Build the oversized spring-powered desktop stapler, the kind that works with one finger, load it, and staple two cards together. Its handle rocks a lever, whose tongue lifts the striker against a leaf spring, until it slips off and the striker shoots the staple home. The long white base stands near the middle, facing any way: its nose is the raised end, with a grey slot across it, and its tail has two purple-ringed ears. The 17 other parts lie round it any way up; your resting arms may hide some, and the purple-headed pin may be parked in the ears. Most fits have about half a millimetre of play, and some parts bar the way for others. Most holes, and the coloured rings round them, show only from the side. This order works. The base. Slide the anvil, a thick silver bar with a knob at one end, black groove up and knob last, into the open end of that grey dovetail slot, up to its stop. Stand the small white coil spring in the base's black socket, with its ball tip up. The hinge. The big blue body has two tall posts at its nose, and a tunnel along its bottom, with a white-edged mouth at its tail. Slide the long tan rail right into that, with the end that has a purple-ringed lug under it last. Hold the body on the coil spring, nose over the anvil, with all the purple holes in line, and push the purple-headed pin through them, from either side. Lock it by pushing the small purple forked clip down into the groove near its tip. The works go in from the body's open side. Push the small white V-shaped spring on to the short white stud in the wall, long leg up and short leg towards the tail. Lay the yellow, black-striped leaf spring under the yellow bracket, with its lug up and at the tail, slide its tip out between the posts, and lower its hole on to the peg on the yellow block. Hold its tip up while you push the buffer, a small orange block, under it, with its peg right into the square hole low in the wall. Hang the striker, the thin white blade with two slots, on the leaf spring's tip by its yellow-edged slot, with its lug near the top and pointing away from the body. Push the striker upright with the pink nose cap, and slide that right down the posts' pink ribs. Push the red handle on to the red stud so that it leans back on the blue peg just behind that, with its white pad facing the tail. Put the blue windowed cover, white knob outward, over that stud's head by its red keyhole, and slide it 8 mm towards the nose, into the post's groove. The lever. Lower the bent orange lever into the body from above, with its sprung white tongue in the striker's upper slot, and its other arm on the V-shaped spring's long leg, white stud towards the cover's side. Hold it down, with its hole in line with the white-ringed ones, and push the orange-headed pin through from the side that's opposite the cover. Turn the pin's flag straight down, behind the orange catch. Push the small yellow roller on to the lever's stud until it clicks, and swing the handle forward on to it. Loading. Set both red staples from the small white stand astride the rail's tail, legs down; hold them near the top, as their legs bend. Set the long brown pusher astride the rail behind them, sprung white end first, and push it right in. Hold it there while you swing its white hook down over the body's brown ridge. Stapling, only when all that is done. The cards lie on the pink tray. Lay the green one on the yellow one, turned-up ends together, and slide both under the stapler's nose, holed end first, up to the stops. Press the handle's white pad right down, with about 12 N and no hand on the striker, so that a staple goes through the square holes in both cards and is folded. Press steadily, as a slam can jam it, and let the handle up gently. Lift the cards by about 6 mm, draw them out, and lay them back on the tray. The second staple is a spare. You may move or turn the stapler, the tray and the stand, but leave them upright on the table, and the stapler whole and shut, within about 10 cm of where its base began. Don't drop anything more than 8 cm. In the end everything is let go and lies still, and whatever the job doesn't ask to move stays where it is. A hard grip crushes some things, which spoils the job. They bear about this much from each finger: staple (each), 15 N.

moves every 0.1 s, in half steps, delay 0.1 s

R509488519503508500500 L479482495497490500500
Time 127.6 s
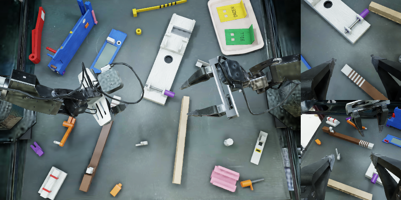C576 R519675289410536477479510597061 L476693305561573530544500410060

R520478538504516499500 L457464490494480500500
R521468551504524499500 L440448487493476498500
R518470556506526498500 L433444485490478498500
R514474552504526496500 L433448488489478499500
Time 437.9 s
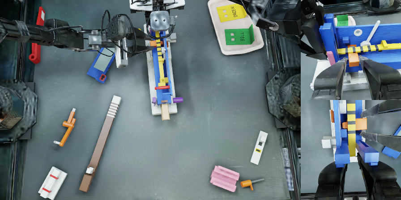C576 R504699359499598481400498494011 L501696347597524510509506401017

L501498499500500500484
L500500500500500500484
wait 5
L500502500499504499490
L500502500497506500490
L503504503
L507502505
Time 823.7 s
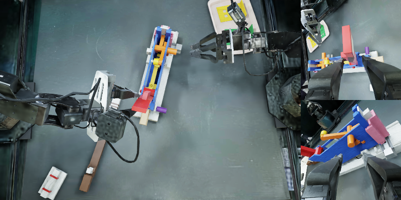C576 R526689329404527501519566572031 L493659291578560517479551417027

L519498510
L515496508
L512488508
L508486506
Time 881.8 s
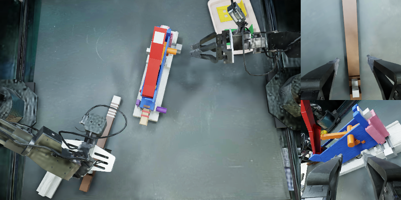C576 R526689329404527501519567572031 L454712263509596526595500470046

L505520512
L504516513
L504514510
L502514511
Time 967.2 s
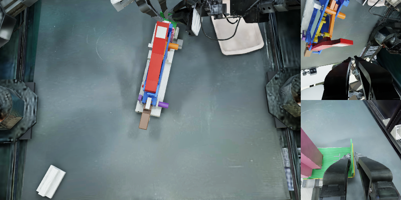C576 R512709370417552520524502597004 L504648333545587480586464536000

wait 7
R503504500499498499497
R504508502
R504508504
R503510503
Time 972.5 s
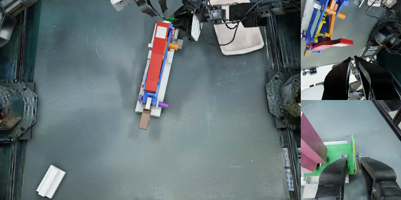C576 R513713367418553519525504597011 L504648333545587480586464536000

R495486494
R497486503
R497488503
R496488501
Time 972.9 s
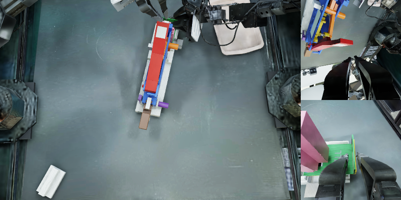C576 R513713366417554518523504597011 L504648333545587480586464536000

R496488501
R494486502
R496486504
R496488504
R497488503
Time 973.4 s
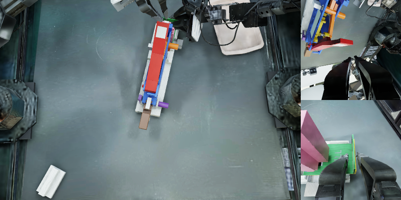C576 R513713367417553518523504597011 L504648333545587480586464536000

R496488501
R496490501
R497492503
hold
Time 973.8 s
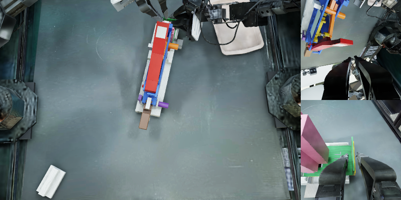C576 R512712367417553518523503597011 L504648333545587480586464536000

hold
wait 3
R498500494
R496498490
R496500487
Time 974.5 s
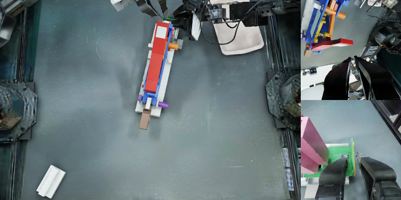C576 R512711367417552518523503597011 L504648333545587480586464536000

R497502484
R498506483
R501510483
R502508485
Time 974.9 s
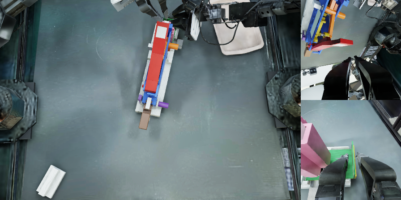C576 R511710366416551519524503597011 L504648333545587480586464536000

R505510488
R503510489
R503508489
R505512493
R507510502
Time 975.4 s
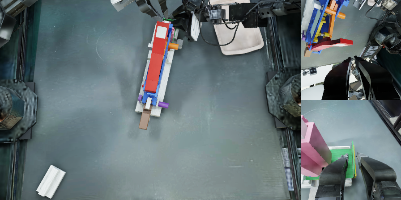C576 R511710366416551519524503597011 L504648333545587480586464536000

R505508506
R505508506
R502508506
R501508504
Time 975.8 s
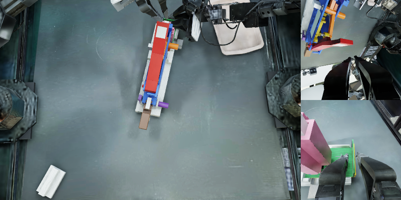C576 R512711366416552518523502597011 L504648333545587480586464536000

R502508506
R502508506
R503508503
R501506504
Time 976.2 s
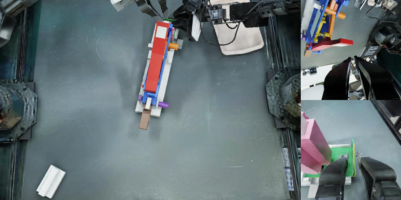C576 R512711366416552518522503597011 L504648333545587480586464536000

R501504504
R500502506
hold
hold
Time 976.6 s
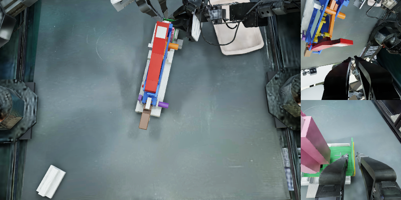C576 R512712366417552518523503597011 L504648333545587480586464536000

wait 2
L499516496
L499530490
L499540487499502501500
L499542484
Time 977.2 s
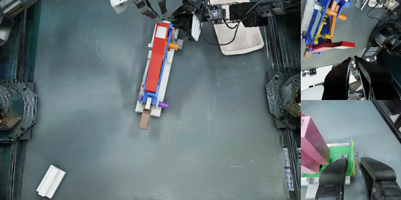C576 R512712366417552518523503597011 L503652333545587481586464537000

L499542490
L499538493
L503530500
L504530507
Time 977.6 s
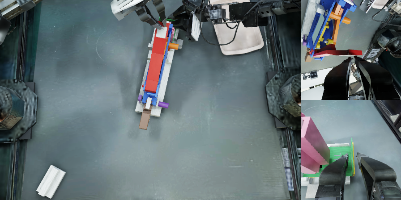C576 R512712366417552518523503597011 L504657332546587480586463537000

L503534516
L504540523
L504548526
L503552527
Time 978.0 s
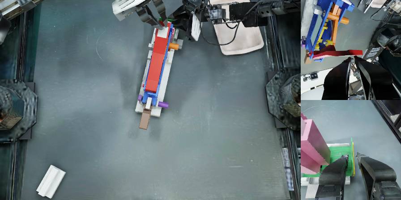C576 R512712366417552518523503597011 L504659334547586480585462535000

L501552526
L500556524497500505500
L500556521497500505500
L499556520497498508500
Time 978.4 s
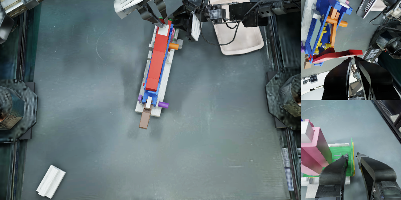C576 R512712366417552518523503597011 L505662337548586480585460535000

L499552517497498508500
L498554515497500508500
L498558518497498508500
L497560521497498508500
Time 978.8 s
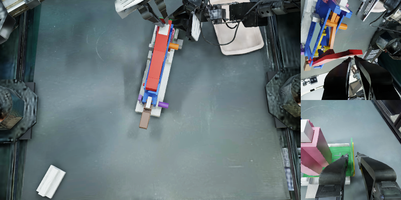C576 R512712366417552518523503597011 L505663337549585480585460534000

L496562522498498510500
L496560520498498510500
L495558518497496511500
L493558517497496511500
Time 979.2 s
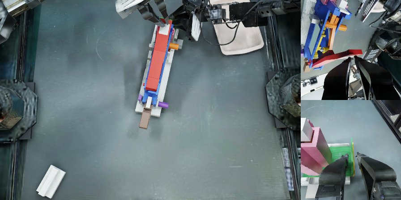C576 R512712367417552518523503597011 L505664338549585480585459534000

L495554515497498511500
L495552512497498511500
L495548510497498511500
L494546508498498510500
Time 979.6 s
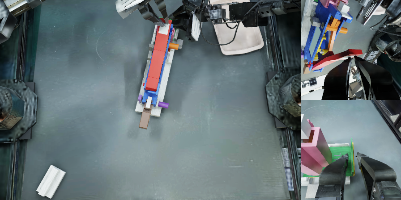C576 R512712367417552518523503597011 L505666339548585480585460535000

L496534504497500508500
L497528500497500505500
L499520499
L499510496
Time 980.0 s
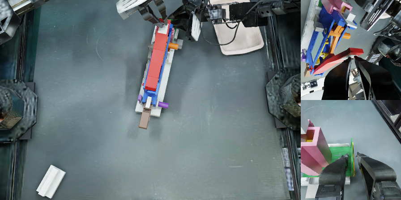C576 R512712367417552518523503597010 L505670340546586480585463536000

L500506497
L500504497
hold
hold
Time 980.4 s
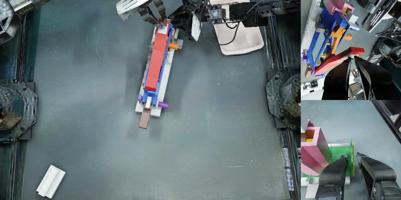C576 R512712367417552518523503597010 L505670340546587480586463536000

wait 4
L501508501
L501514507
L502520509
L502522509
L502520509
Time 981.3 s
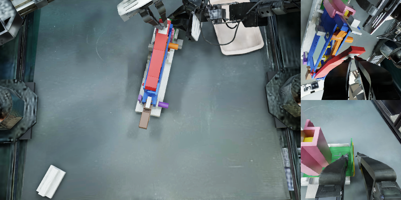C576 R512712367417552518523503597010 L505674341545587480586463536000

L502520506
L502516506
L502514506
L501506504
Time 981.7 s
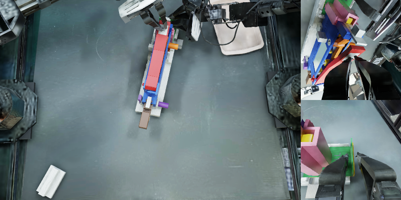C576 R512712367417552518523503597010 L505678342545587480586464536000

L501506501
L501508504
L503504503
L501506504
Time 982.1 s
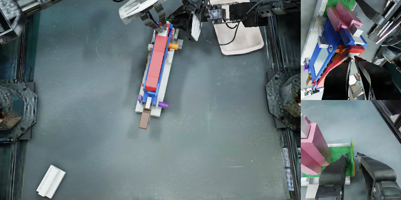C576 R512712367417552518523503597010 L505680342545587479586464536000

L501508504
L503506503
hold
hold
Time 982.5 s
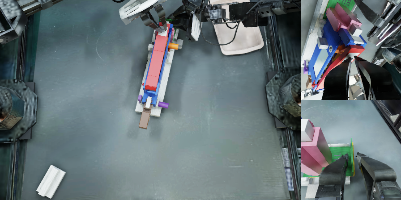C576 R512712367417552518523503597010 L505681343545587480586463536000

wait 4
L501504501
L501506501
L500502500
L500496500
L499490496
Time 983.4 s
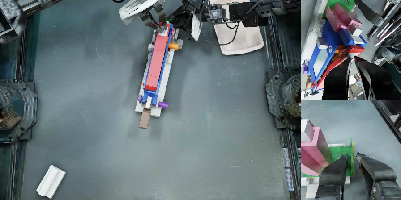C576 R512712367417552518523503597010 L505681343546586479586463536000

L499482496
L500472494
L500464492
L501454489
L504446486
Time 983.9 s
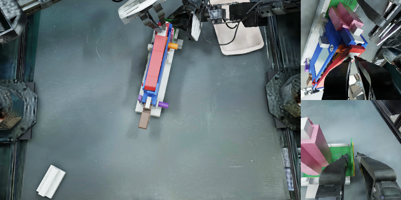C576 R512712367417552518523503597010 L504680342544587479586466537000

L504438486503502495500
L505434485503502495500
L505430485505500493500
L505428485505500490500
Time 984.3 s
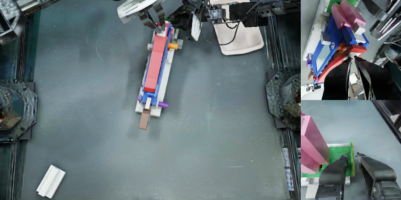C576 R512712367417552518523503597010 L503677340541588477588469536000

L507424483505500490500
L506418486506498489500
L507418483505498488500
L507418481505500488500
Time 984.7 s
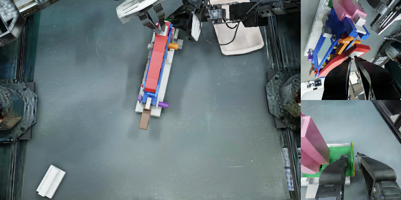C576 R512712367417552518523503597010 L503673338540589477588469536000

L504422478505500488500
L504422478503498489500
L503422476505498488500
L501426475505500488500
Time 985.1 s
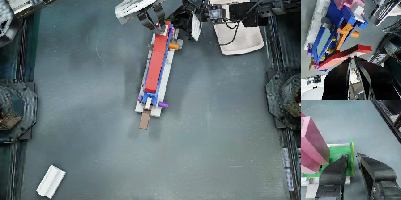C576 R512712367417552518523503597010 L503668335540589477588469536000

L501424477505500488500
L501424477503500489500
L502416493505498490500
L504402507503498489500
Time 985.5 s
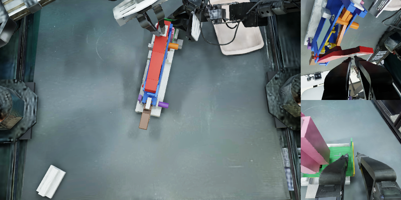C576 R512712367417552518523503597010 L503663331540589477588469536000

L505414512503498489500
L504446510503496492500
L502466509502496493500
L504468507502496493500
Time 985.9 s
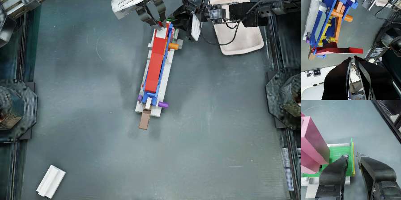C576 R512712367417552518523503597010 L503656332541588478588468535000

L504468507503498492500
L504470507502496493500
L502474506502498493500
L500478503500498494500
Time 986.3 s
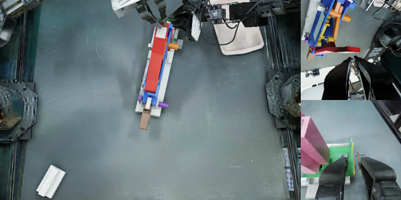C576 R512712367417552518523503597010 L503654332543588479587466536000

L499486501
L499490499
L499490499
L499490496
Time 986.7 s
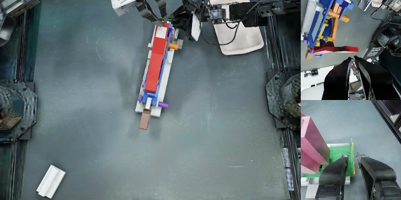C576 R512712367417552518523503597010 L504654333544587479587465536000

L499494499
L499496499
hold
hold
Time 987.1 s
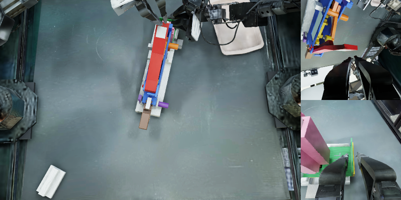C576 R512712367417552518523503597010 L503653333545587479586465536000

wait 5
R500498500500502500490
R500498500500502500490
hold
hold
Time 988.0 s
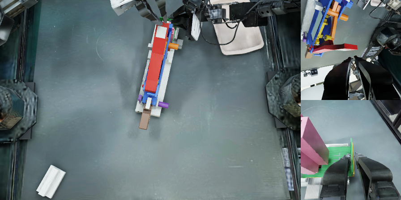C576 R512712367417552519524504597004 L503653333545587479586465536000

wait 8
R500494500
R500490500
R500490500
R500490500
